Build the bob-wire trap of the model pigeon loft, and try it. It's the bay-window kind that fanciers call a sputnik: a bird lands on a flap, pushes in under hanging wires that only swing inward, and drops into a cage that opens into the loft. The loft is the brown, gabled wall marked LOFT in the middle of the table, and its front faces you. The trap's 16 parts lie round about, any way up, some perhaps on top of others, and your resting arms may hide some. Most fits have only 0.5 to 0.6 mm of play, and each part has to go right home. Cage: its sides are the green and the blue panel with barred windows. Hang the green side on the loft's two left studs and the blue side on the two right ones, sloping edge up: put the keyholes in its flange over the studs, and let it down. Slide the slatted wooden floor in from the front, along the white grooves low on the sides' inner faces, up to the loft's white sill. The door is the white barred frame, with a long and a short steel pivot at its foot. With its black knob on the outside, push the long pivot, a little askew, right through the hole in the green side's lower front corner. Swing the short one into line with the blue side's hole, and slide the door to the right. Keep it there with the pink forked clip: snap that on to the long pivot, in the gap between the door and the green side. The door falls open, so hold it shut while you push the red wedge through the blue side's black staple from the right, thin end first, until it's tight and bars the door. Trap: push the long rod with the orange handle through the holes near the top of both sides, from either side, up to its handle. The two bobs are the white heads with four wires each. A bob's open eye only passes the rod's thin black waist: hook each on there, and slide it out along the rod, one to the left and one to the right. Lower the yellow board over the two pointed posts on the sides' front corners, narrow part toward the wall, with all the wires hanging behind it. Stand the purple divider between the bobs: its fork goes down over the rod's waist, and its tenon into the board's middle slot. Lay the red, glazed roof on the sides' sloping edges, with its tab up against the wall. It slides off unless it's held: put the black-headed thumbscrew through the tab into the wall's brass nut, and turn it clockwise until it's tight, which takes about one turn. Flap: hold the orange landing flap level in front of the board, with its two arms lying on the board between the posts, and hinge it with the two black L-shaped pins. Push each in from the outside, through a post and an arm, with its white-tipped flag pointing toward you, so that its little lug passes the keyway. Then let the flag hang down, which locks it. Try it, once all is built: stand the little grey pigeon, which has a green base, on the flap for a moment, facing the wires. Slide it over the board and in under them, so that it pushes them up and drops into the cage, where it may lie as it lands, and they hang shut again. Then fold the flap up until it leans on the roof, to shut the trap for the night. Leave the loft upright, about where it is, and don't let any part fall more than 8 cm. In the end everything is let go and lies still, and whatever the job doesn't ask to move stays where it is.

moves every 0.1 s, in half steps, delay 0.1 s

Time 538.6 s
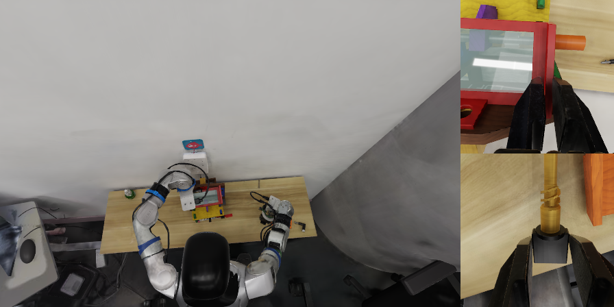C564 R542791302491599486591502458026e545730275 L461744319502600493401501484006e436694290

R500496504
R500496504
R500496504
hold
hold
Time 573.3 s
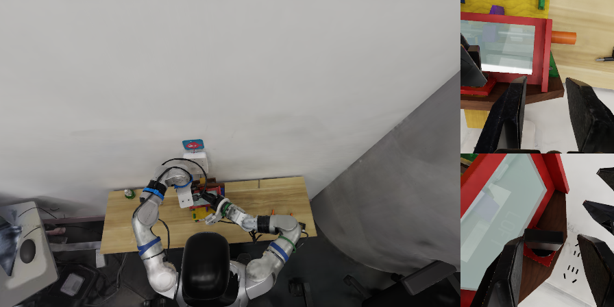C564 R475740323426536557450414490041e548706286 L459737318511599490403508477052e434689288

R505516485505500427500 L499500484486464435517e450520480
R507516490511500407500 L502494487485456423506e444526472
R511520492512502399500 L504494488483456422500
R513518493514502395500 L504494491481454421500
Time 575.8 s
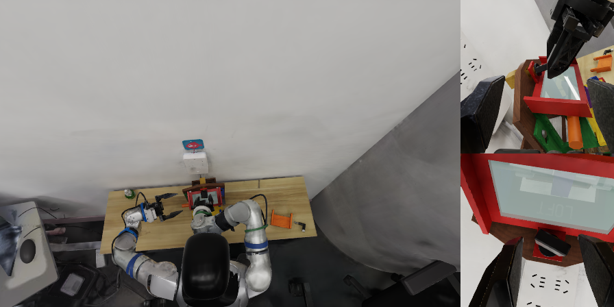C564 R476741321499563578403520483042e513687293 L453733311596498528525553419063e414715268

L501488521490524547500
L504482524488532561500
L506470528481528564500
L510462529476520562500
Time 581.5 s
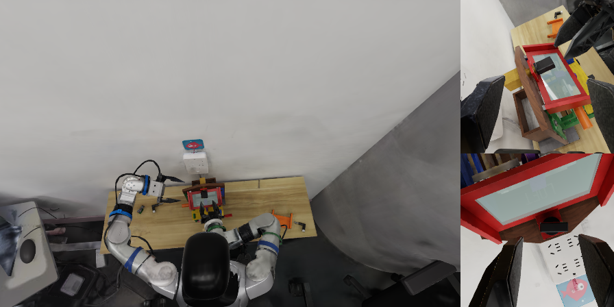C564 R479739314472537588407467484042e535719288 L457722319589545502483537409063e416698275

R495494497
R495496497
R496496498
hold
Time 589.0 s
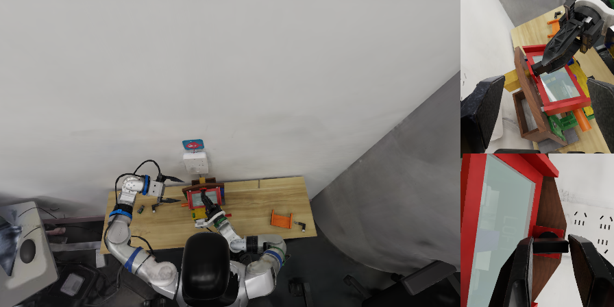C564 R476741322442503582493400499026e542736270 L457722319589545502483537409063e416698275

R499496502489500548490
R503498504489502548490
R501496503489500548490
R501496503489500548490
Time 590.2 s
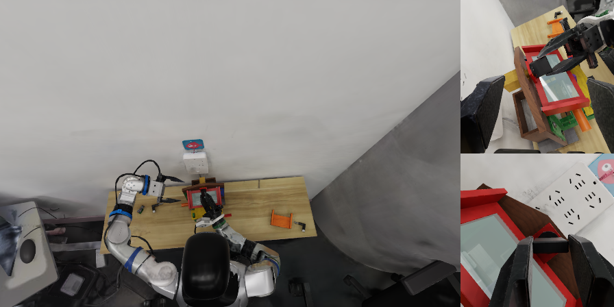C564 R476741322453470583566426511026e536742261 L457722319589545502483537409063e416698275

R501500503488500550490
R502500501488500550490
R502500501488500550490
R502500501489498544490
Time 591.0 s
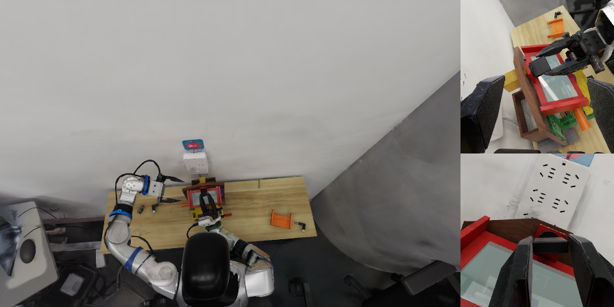C564 R476741323468460586591461516026e529744261 L457722319589545502483537409063e416698275

R498498499497500505490
hold
hold
R497498501496500503517 L502502505488496501500
R498498499496500503517 L505502513477492502500
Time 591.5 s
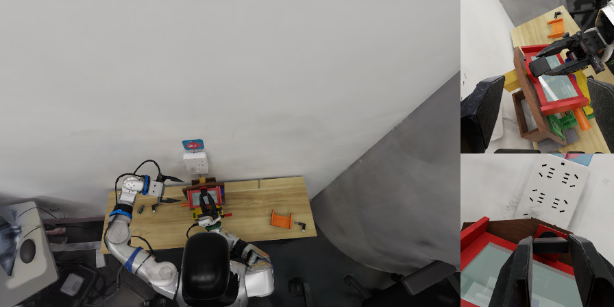C564 R477741323470460587591462515034e529744260 L457722319589546501484534407063e417698276

R502504487498498504514 L501500521461484498500
R499510466501494503500 L494500521452478494500
R503516459 L492500516457478492500
R501514458 L492498512466482492500
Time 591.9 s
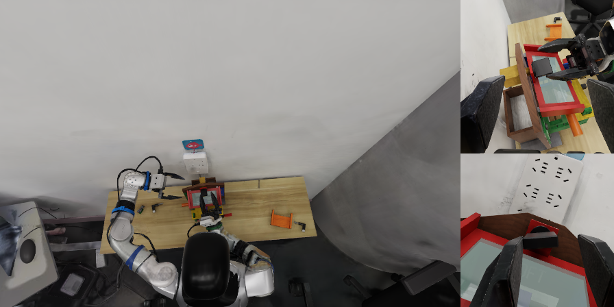C564 R479743321471461587592464514041e530745259 L457722323590543500495511401063e418697277

R495506470 L495500506480490495500
R492502480 L496500503490496497500
R491502487
R491502487
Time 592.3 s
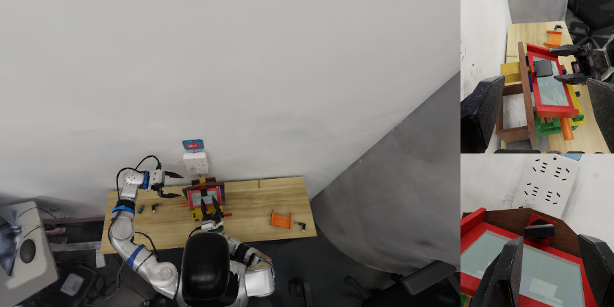C564 R480743319471460587592464514041e531745258 L457722323591542500498506400063e419698278

R491502487
R491504487
R492502489
R495502493
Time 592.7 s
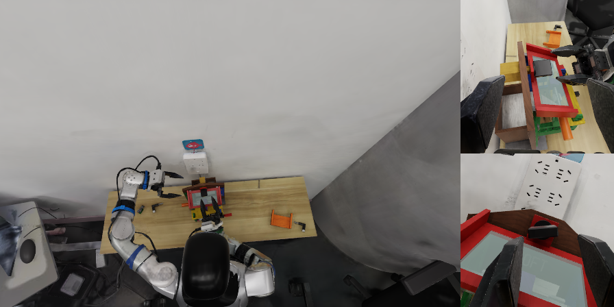C564 R479744318470460586592464515041e531745257 L456722323591542500498505400063e419698278

R497502496
hold
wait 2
R479490489504488496500
R456482480509474491500
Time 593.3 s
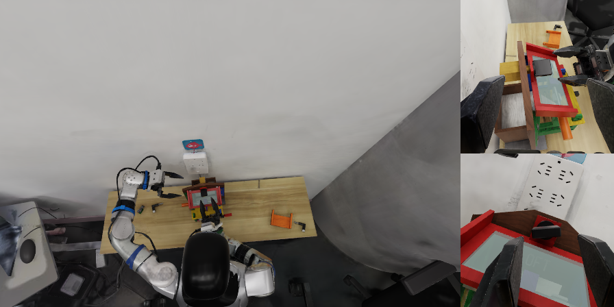C564 R476743317465460585591462519041e531744259 L456722323591542500498505400063e419698278

R421468456521452481500
R398462440528436471500
R391464423534428463500
R393472418537430458500
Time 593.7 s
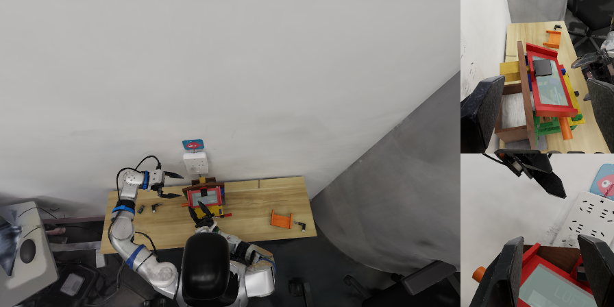C564 R459737307430457557570442542041e532742265 L456722323591542500498505400063e419698278

R404486419537434452500
R415496424540440446500
R429508440544448439500
R438512454547454436500
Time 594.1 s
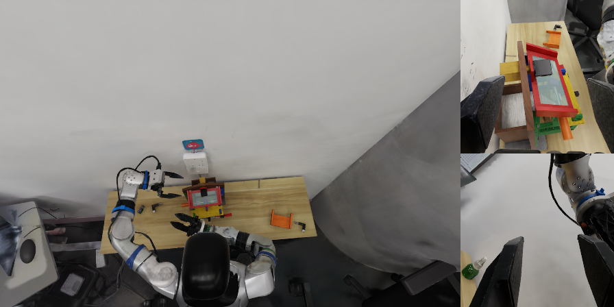C564 R445736294406472520534417545041e532736274 L456722323591542500498505400063e419698278

R452518476549464433500
R462520492550472431500
R476518513549482428500
R483512525551488429500
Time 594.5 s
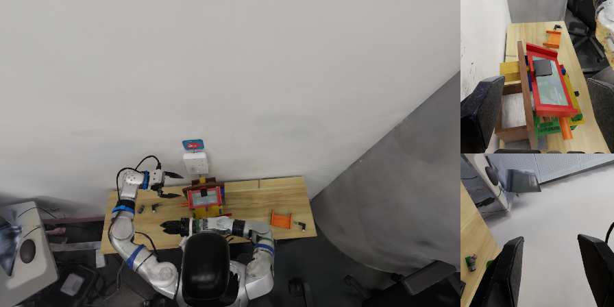C564 R437739289401514494486403517041e528726285 L456722323591542500498505400063e419698278

R495506533549496428500
R504502542550502427500
R519498543547506427500
R532498547547510427500
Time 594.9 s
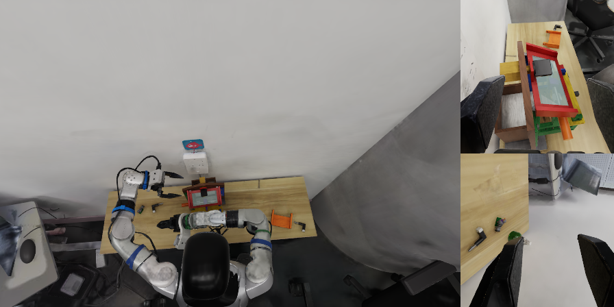C564 R437741293418558501443420484041e522713292 L456722323591542500498505400063e419698278

R548498548547514427500
R558496554547516427500
R572492558549518428500
R581490562551522429500
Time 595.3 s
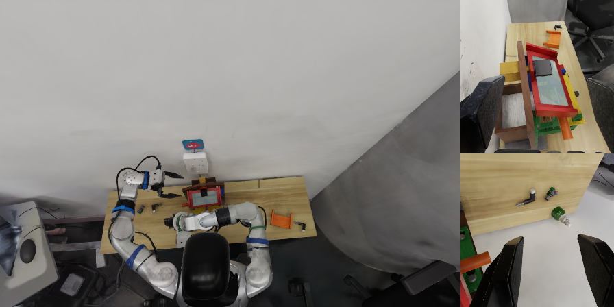C564 R449743301459586530411469467041e514698294 L456722323591542500498505400063e419698278

R592482570553524430500
R599476574554524431500
R597466575553524439500e479434483
R591462572549522446500e478436480
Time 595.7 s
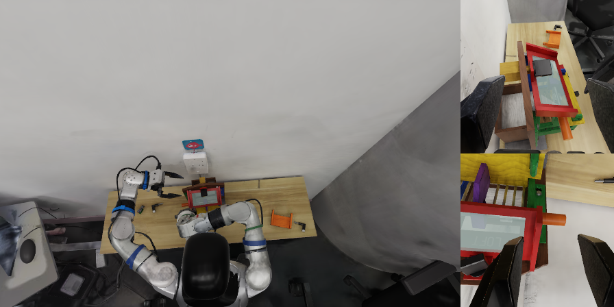C564 R463741310494582557405514471041e510690292 L456722323591542500498505400063e419698278

R574464557537520461500
R559474543526518470500
R529478528515512487500
R509480518508508497500e494480490
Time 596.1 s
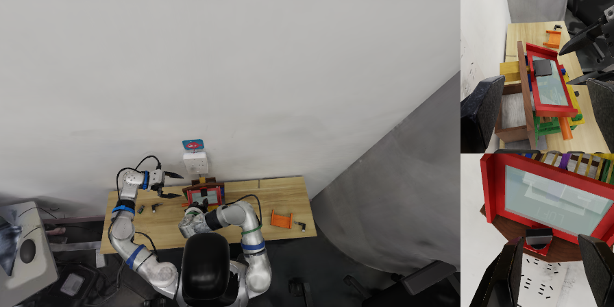C564 R475739316516570570410539482041e508683290 L456722323591542500498505400063e419698278

R498484513504506504500e495482493
R497486510504506506500
R496488509503506508500
R495486511504506506500
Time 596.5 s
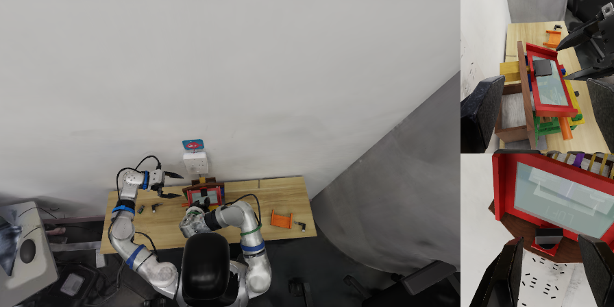C564 R475738317517569570410540482041e507682290 L456722323591542500498505400063e419698278

R495486511504506506500
R495490506502504505500
R497494501
R499496502
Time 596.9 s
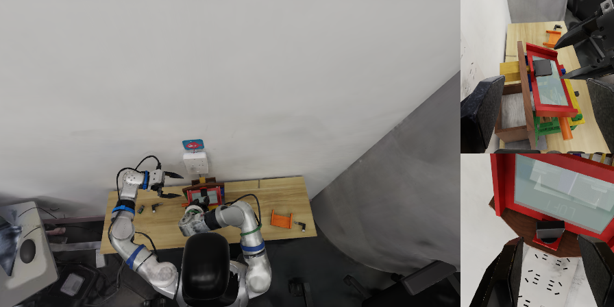C564 R475737318517569571409538485041e507682289 L456722323591542500498505400063e419698278

hold
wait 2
R501506507
R503514513
R505518518
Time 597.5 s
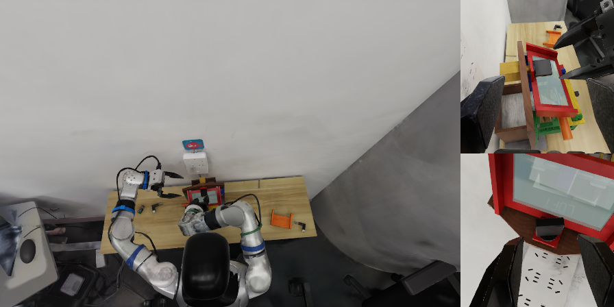C564 R474737319516569571408537486041e507681289 L456722323591542500498505400063e419698278

R507522517e489496495
R505518516e487492491
R509514509
R511514510
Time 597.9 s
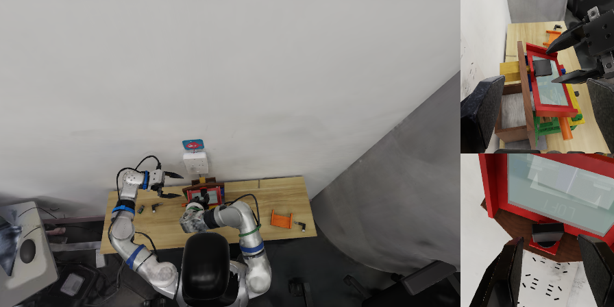C564 R475740321516569571408537485041e506681289 L456722323591542500498505400063e419698278

R506514510
R507516513
R506514510
R506510505500498496495e493498496
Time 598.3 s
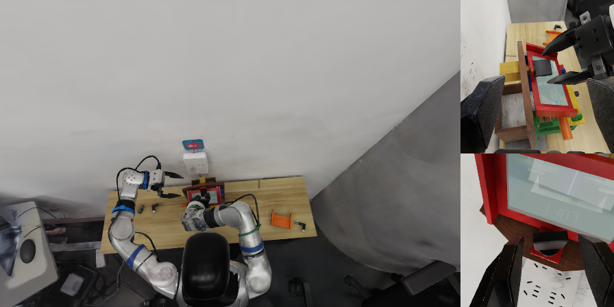C564 R475741323516569570408536485041e506682289 L456722323591542500498505400063e419698278

R504506502500498496495e493496496
R504504500500500496492
R506506501499500497492
R504504502501500498492
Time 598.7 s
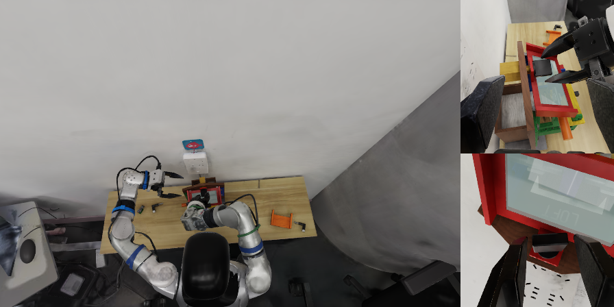C564 R475742323516569571409537485030e505682288 L456722323591542500498505400063e419698278

R504504502501500498492
R504504500500500500492
R503502499500500500492
R503502499498500499495
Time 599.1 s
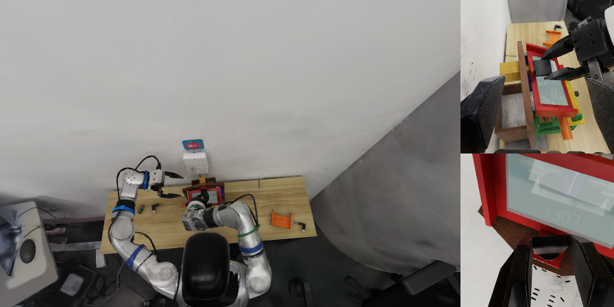C564 R475742323516569571408537485026e505682288 L456722323591542500498505400063e419698278

R503502499499500497495
R503502499499500497506
hold
hold
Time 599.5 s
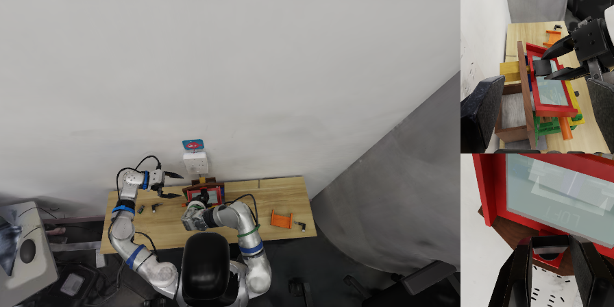C564 R475742323516569571408537485026e506681289 L456722323591542500498505400063e419698278

hold
R502502501490504511500
R500502500480506522500
R496502498480504546500
R497502501484502564500
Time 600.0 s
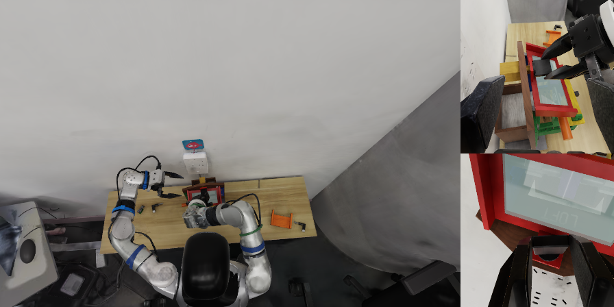C564 R476742323505577563403519483026e513681290 L456722323591542500498505400063e419698278

R496500500489500572500
R491502496491496572500
R494498499491498572500
R491500496491498572500
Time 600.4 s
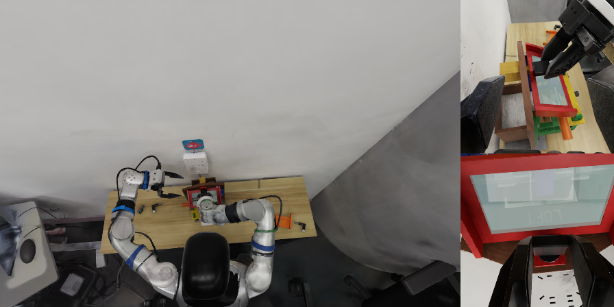C564 R475742323470576558405474484026e529685292 L456722323591542500498505400063e419698278

R491498496490498573500
R491498496490498573500
R494496499491498572500
R493494496491498572500
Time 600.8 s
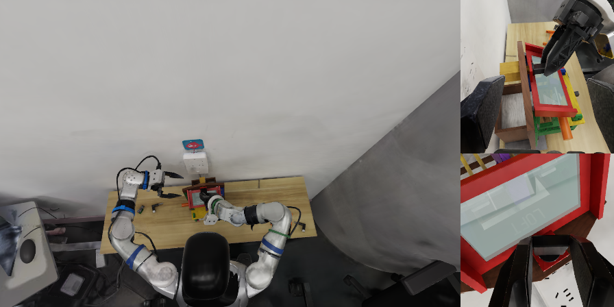C564 R475741324442561554423438487026e541692290 L456722323591542500498505400063e419698278

R495494497490498569500
R491494496490496569500
R492492498492498556500
R493492496492498543500
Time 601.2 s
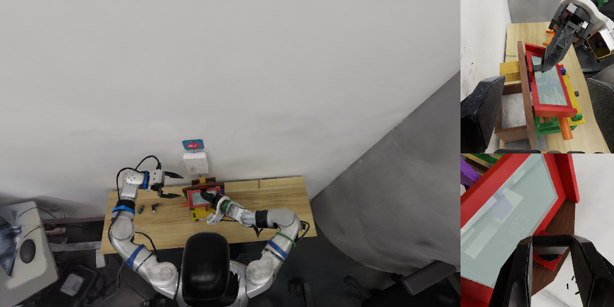C564 R476741324421533551456411491026e548701287 L456722323591542500498505400063e419698278

R495494497495498524500
R495494497496498512500
R496494500
R496494500
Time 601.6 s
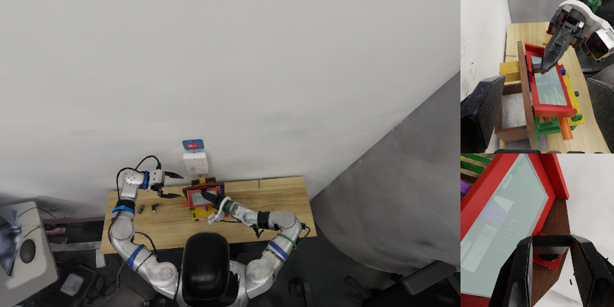C564 R476741324418529550462408492026e549704286 L456722323591542500498505400063e419698278

R496494500
R494494499
R496496498
R496496498
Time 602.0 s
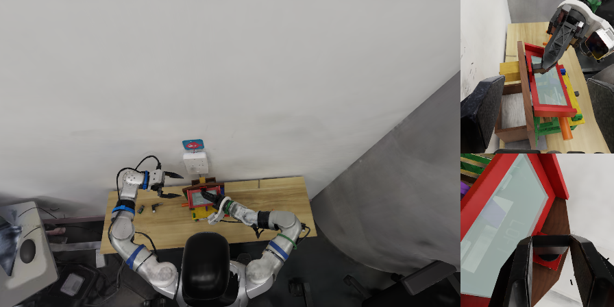C564 R475741324419529550462408493026e549704286 L456722323591542500498505400063e419698278

R496496498
R496498498
hold
R498498499500500500516 L495504493495496488500
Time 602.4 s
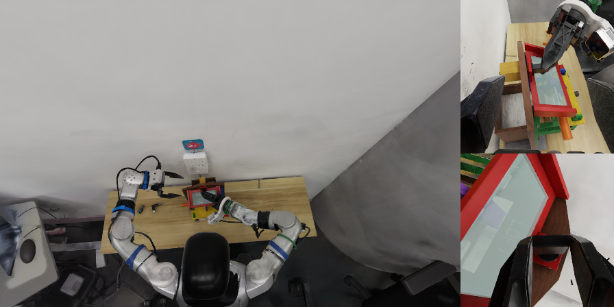C564 R475741324419530550462408493026e549704286 L456722323591542500498505400063e418698278

R498498499500500500516 L491510487490494475500
R498496495499492493510 L481512479480484454500
R499500493498486486500 L472510479476474441500
R500500496503490454500 L465508480469462437500
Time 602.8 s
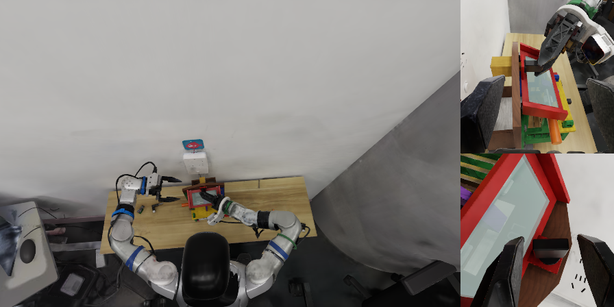C564 R475742322419537545456411493041e547700287 L452727319598518507509488401063e415703273

R506502501509498428500 L463502484466456438500
R506500501513502411500 L456498480466450452500e464512429
R508506502514502404500 L454498475468450462500e463502417
R513508504516504401500 L460488478480458481500
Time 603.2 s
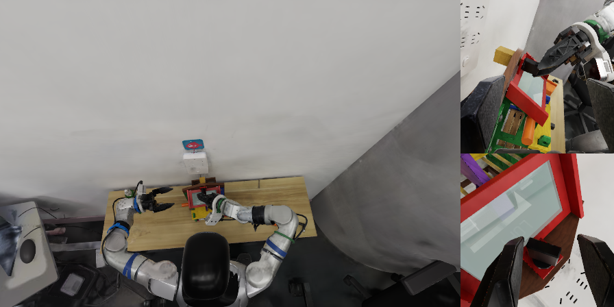C564 R473742321446569547417446484041e537690290 L443731314593498536533460414063e410706262

R519504512516508401500 L470482483491470491500
R521502512516508401500 L483482494498484499500
R525498517518510402500 L495488497503494499500
R523498516525508414500 L501488503
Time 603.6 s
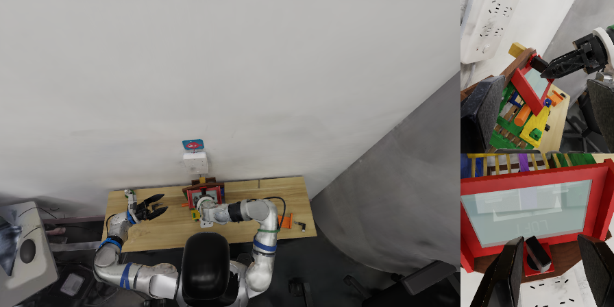C564 R473743320492583555402504480041e519683291 L440729313589497545540458419063e407705255

R522490522533508429500 L498496499
R519490521533504452500 Le497508487
R514488521530502466500 Le498510486
R513484522521504484500
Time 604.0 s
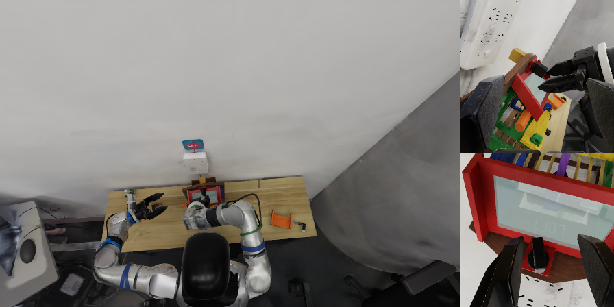C564 R475744320515573566408535482041e507682289 L440729312589496546540458419063e407705255

R506484523516502495500 L501494503
R505484521511504501500 L498504499
R505486518509502500500 L497508496
R505488518509502500500 L499506497
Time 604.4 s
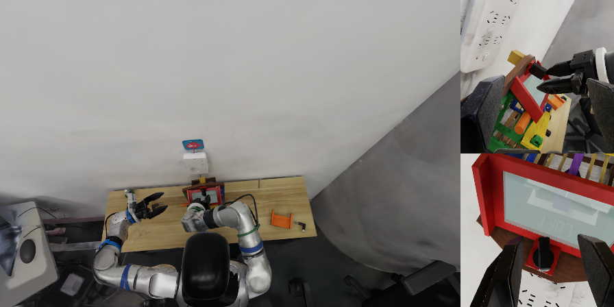C564 R475743321516571568409537483041e505682289 L440728312589496545540458418063e407706254

R503488517507502499500
R502490514506502501500
R503494508
R503498504
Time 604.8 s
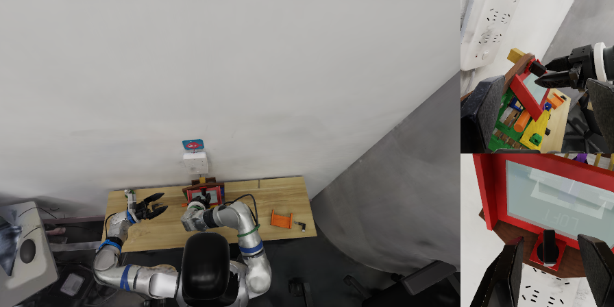C564 R476742322517569570409538485041e505682289 L440729312589496545540458418063e407706254

hold
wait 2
R498500504
R496500507
R496500507499500502495
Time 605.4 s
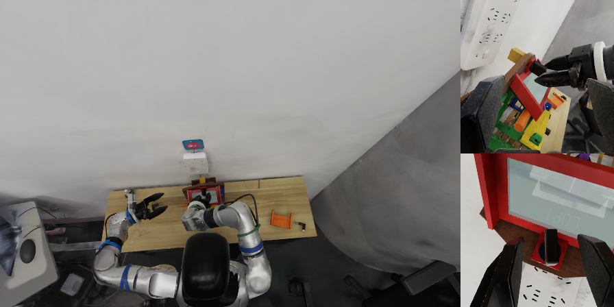C564 R476742323517569571408537486041e505682289 L440729312589496546540458418063e407706254

R499502502500498500495
R499502497498498499492
R501502498498500499492
R500502500498500499492
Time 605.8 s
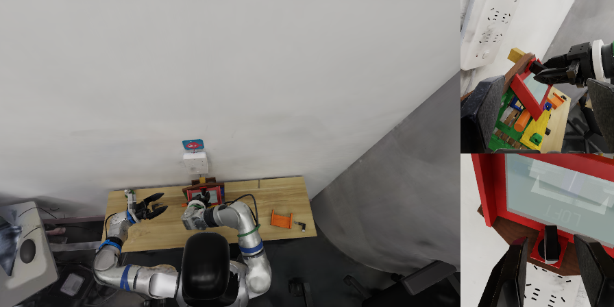C564 R476742324516569571408537485030e505682289 L440729312589496546540458418063e407706254

R500502500500500500492
R501502498500500500492
R499502497500500500492
R501502498500500500492
